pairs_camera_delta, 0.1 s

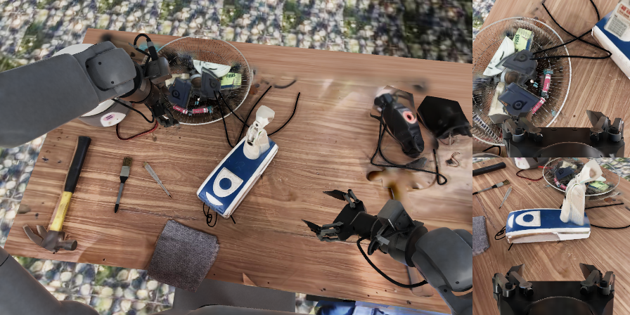R 185 116 768, -54 -15 83, 65 -70 29, 87. L -173 -134 892, 23 10 97, 31 94 -16, 85. Camera 927, 0 -38 -93

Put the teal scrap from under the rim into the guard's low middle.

R: position x=+0 y=+0 z=+0 grip=+1 | L: position x=-1 y=+2 z=-4 rotation rx=-0.1 ry=+0.1 rz=+0.1 grip=+2
